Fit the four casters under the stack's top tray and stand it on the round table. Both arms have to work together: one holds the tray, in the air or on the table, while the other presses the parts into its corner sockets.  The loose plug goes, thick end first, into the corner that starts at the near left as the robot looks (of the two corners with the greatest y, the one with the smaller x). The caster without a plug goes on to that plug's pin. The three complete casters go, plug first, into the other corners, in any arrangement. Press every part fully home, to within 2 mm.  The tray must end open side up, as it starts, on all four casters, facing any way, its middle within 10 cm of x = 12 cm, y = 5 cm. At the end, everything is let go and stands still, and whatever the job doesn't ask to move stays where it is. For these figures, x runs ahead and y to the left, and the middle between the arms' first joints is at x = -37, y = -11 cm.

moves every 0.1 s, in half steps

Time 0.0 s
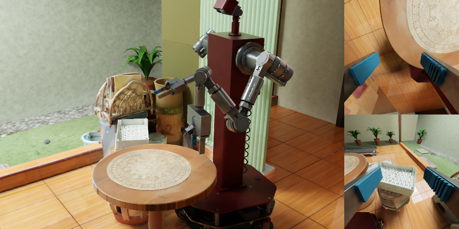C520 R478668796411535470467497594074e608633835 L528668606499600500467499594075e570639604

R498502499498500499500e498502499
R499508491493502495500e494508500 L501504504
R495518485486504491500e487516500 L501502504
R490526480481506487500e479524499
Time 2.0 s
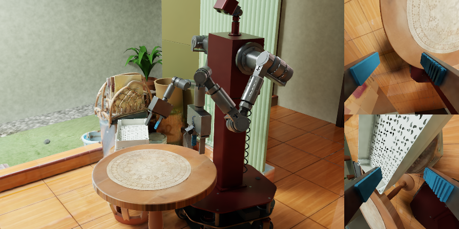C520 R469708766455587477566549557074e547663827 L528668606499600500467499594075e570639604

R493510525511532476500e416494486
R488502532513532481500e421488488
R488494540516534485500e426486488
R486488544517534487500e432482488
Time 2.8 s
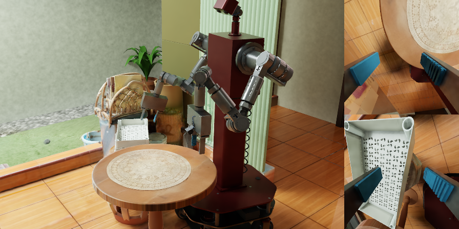C520 R463704784470594515594526523074e519657823 L528668606499600500467499594075e570639604

R494482530511518500500e472486496
R497488520506512500500e481490500
R498494510504506499500e490494498
Re496498499
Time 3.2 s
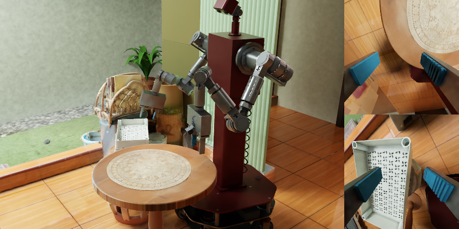C520 R462702788471593522595526516074e515654822 L528668606499600500467499594075e570639604

hold
hold
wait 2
R502512501506502489485
R501524503509506480485
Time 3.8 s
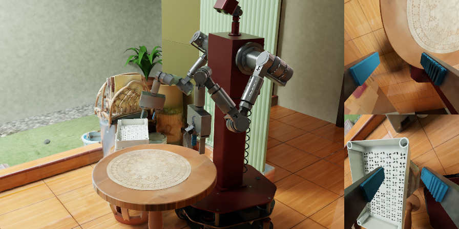C520 R463704789477594525597520515063e513654820 L528668606499600500467499594075e570639604

R499518502505506485495
R500516500508504484484
R502524501510506478484
R498516499505504485494
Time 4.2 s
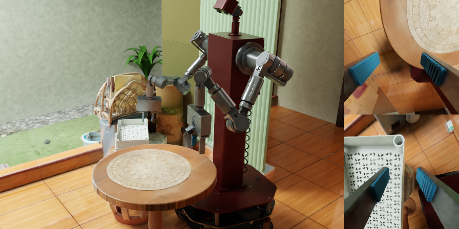C520 R463708789491594532599505511047e508651814 L528668606499600500467499594075e570639604

R500516500508504484483
R501524503510506478484
R499516497505504485494
R500516500502502494491
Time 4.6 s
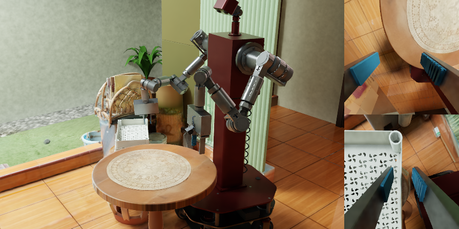C520 R463712790504593537599493508030e504648808 L528668606499600500467499594075e570639604

R500524500500500500492
R500516500
R502516501500500500493
R500524500500500500493
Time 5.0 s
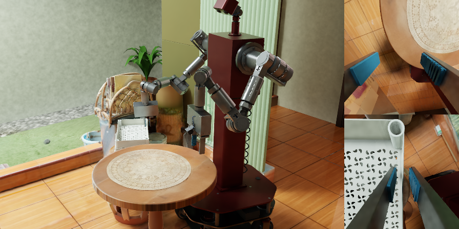C520 R463716789503593536599493508021e505649808 L528668606499600500467499594075e570639604

R500516500
R500510500
R500512500
R500506500500498500481
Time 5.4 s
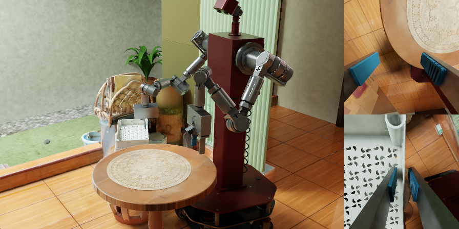C520 R463719789503593536599493508012e505649807 L528668606499600500467499594075e570639604

R500500500500498500481
hold
hold
hold
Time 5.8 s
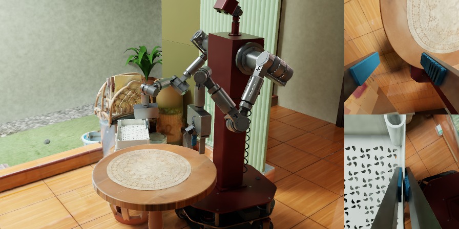C520 R463719789503593536599493509004e506649807 L528668606499600500467499594075e570639604

R500488500
R500476500
R500484500
R500486500
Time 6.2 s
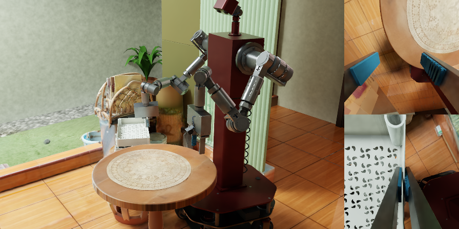C520 R463716789503593536599493509004e505649808 L528668606499600500467499594075e570639604

R500476500
R500472500
R498472499
R500480500
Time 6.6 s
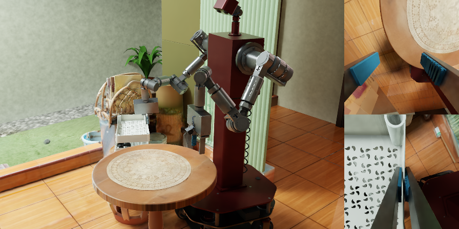C520 R463711789503593536599493509004e504648808 L528668606499600500467499594075e570639604

R500480500
R500474500
R498472499
R499472497
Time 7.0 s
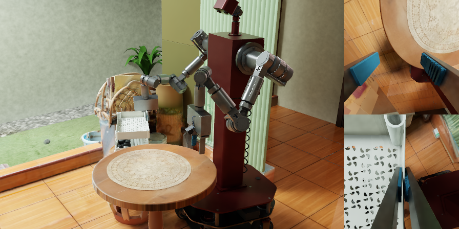C520 R463705789503593536599493509004e503647808 L528668606499600500467499594075e570639604

R500480500
R500492500
hold
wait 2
R503500475498494499497e498496487
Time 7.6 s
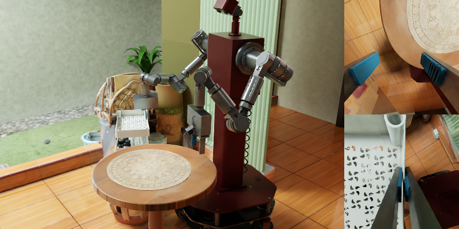C520 R463703788503593536599493510004e502646806 L528668606499600500467499594075e570639604

R513502411494476500497e498492459
R535500340485454499497e499484427
R563494291482440498497e503474403
R592488280484432498497e510466391
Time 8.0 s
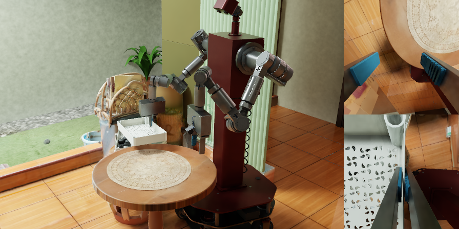C520 R473703753493596526589495544004e503642791 L528668606499600500467499594075e570639604

R613482294485432499497e518460392
R619482330490438498497e525460403
R601486381494452500497e525466426
R565490432497470501497e516478455
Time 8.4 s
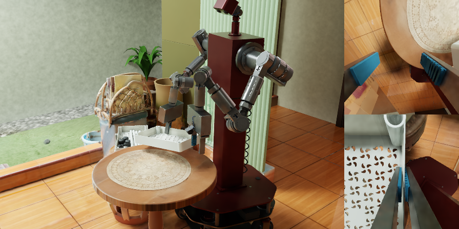C520 R496700720485598514564498577004e507635773 L528668606499600500467499594075e570639604

R524496475499490502497e507490481
R504500495
hold
hold
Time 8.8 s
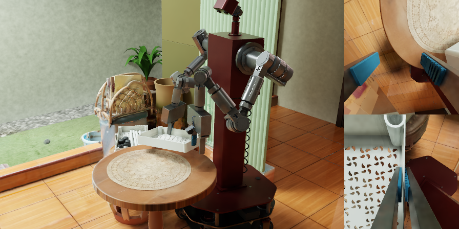C520 R498699719484598514562499578004e508634771 L528668606499600500467499594075e570639604

hold
L495502502e500500500
L484506509501504504500e499500502
L469510516501508509500e499502502
L455514524502512511500e497502503
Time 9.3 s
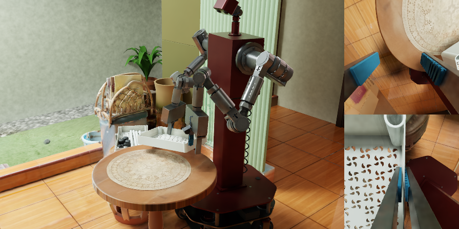C520 R498699719484598514562499578004e508634771 L523670608494600501471497596075e570639604

L443516533503516514500e497502503
L434520542503518516500e497502503
L425522549503522520500e496502505
L419522558503524522500e498504506
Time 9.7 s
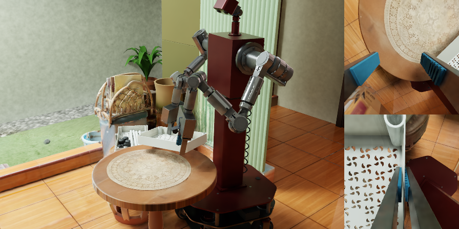C520 R498699719484598514562499578004e508634771 L508674618481598505487492599075e569640605

L417522565502526524500e495502507
L416522572504528525500e497504508
L418522579503530527500e497504508
L422520587502532529500e497506508
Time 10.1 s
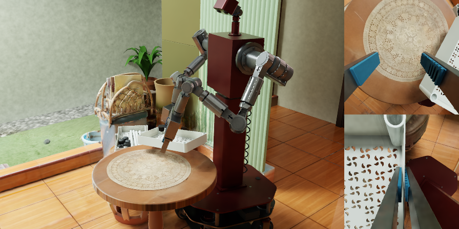C520 R498699719484598514562499578004e508634771 L490679634464592513511490599075e568641606

L429516591504532529500e497506509
L434512593504532529500e497506509
L442510594502530529500e497504509
L453510594503530527500e497504508
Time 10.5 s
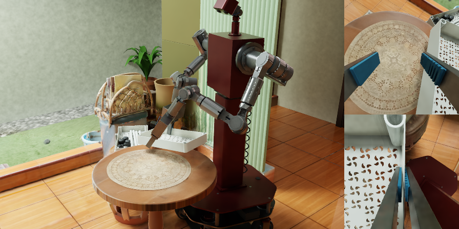C520 R498699719484598514562499578004e508634771 L476682654450583526536493593075e568642608

L463506595503530527500e497504508
L472504588503528527500e499506508
L481500582504526523500e499506508
L488500574503522520500e497502508
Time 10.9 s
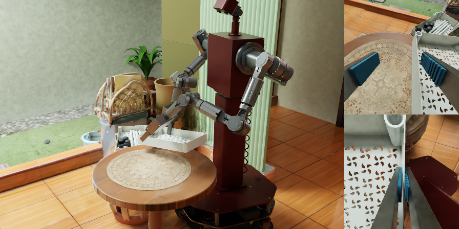C520 R498699719484598514562499578004e508634771 L470682673442572539555500583075e567643610

L492498563504518518500e498502506
L497500550502514513500e498502506
L499500538501512509500e498502506
L501498522502508507500e499502502
